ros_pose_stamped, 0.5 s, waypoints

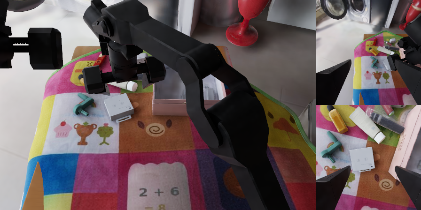R 429 54 93, 24 6 -97, 22 -98 0, 86. L 355 219 279, 75 -4 -66, -5 -100 0, 86. Camera -18 -5 572, 63 -3 -78, -5 -100 0
right_pose: {position: {x: 0.4295, y: 0.0535, z: 0.0928}, orientation: {x: -0.986, y: -0.108, z: -0.125, w: 0.014}}
right_gripper: {position: 0.0860}
left_pose: {position: {x: 0.3555, y: 0.2194, z: 0.2788}, orientation: {x: 0.911, y: -0.021, z: 0.413, w: 0.012}}
left_gripper: {position: 0.0860}

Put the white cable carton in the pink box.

right_pose: {position: {x: 0.4227, y: 0.0791, z: 0.0919}, orientation: {x: -0.982, y: -0.124, z: -0.144, w: 0.022}}
right_gripper: {position: 0.0854}
left_pose: {position: {x: 0.3555, y: 0.2194, z: 0.2789}, orientation: {x: 0.910, y: -0.021, z: 0.413, w: 0.012}}
